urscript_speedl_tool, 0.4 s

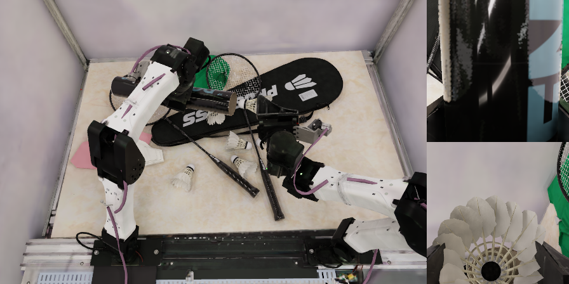R 110 696 489, 9 5 99, 17 98 -6, 52. L -133 756 575, -38 83 40, 26 -32 91, 63. Camera 953, -3 88 48, 100 4 0

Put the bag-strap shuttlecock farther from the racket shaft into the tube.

speedl(in_tool([-0.068, 0.004, 0.013, 0.00, 0.00, 0.00]), a=5) # right
rq_move(116) # right
speedl(in_tool([0.000, 0.000, 0.000, 0.00, 0.00, 0.00]), a=5) # left
rq_move(189) # left
